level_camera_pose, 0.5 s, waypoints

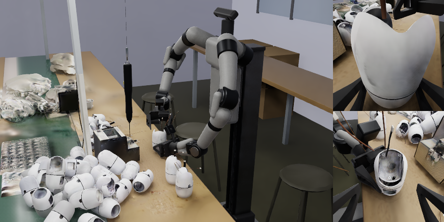R -33 757 1836, 5 34 -94, -100 -1 -5, 87. L -32 829 1770, -69 23 68, 70 0 71, 68. Camera 857, 0 34 94, 100 0 0
R492689709505534406400499495087 L492707693431523568570500571068

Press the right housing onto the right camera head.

R492688711501534406400499499088 L493707693432523569571500570060
